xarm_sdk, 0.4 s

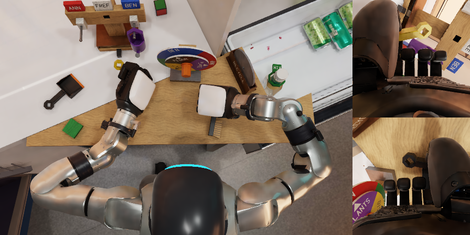R 257 -90 28, -22 2 -97, 17 99 -2, 13, tips -62 86 182, -68 117 186, -56 85 122, -74 95 116, -93 101 109. L 354 161 66, 70 23 -68, -53 80 -28, 13, tips -24 -79 192, -25 -113 197, -29 -83 134, -49 -87 131, -70 -93 128. Camera 81 27 878, 18 0 -98, -1 -100 0
right.set_servo_cartesian([256.8, -90.0, 27.6, -179.0, -12.9, 169.9])
right.set_gripper_position(108)
right.move_thumb(-62.3, 86.1, 182.0)
right.move_index(-67.8, 116.7, 186.4)
right.move_middle(-55.9, 85.2, 121.9)
right.move_ring(-74.2, 94.6, 116.5)
right.move_little(-92.6, 101.3, 108.6)
left.set_servo_cartesian([354.4, 160.9, 65.9, -157.6, 43.1, -130.8])
left.set_gripper_position(113)
left.move_thumb(-24.0, -78.9, 192.3)
left.move_index(-25.2, -113.4, 196.7)
left.move_middle(-29.1, -83.2, 134.3)
left.move_ring(-49.1, -87.5, 130.7)
left.move_little(-70.0, -93.0, 128.3)

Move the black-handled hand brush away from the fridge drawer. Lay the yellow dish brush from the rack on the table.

right.set_servo_cartesian([256.3, -86.8, 10.9, -180.1, -13.1, 170.7])
right.set_gripper_position(0)
right.move_thumb(-62.4, 85.8, 182.1)
right.move_index(-67.9, 116.8, 186.4)
left.set_servo_cartesian([327.2, 124.1, 54.1, -169.3, 27.4, -138.4])
left.set_gripper_position(0)
left.move_thumb(-24.0, -78.7, 192.4)
left.move_index(-25.2, -113.5, 196.8)
